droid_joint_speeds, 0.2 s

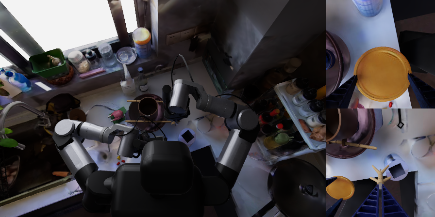R joints -99 -52 60 -104 -103 101 -23, 325 -89 276, 1 0 -100, 18 -98 0, 7. L joints -70 57 -59 -147 73 81 65, 202 41 167, 6 -34 -94, -99 -17 0, 93. Camera 31 -7 1263, 34 -1 -94, 0 -100 2

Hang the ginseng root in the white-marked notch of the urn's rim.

[-0.57, 0.59, 0.30, 1.00, -0.11, -0.01, -0.06, 1.00, 0.00, 0.00, 0.00, 0.00, 0.00, 0.00, 0.00, 0.39]
